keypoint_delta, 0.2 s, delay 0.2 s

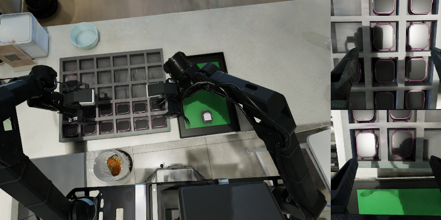R -6 686 207, -49 87 -6, -9 1 100, 89. L -257 686 180, 50 86 5, 10 0 -99, 88. Camera 799, 0 97 25, 100 0 0

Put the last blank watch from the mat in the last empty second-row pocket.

R501497500499501498498500507 L500500500500500495500501504
